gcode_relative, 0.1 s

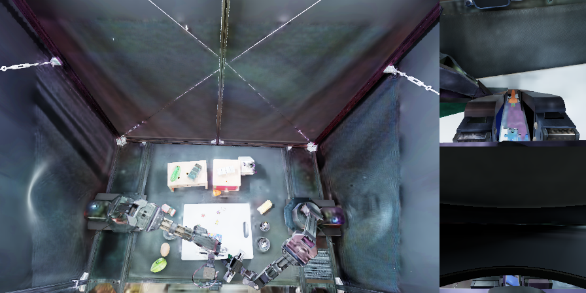R -189 -23 20, 53 78 -34, -83 56 -1, 0. L -190 13 26, -16 1 -99, 10 100 0, 11. Camera -205 19 1252, 44 -2 -90, 2 -100 4

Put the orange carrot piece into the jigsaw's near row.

T1 G91 G1 X-0.4 Y0.4 Z0.0
T2 G91 G1 X0.0 Y0.0 Z0.0 A0.0 B0.0 C0.0 S5.4
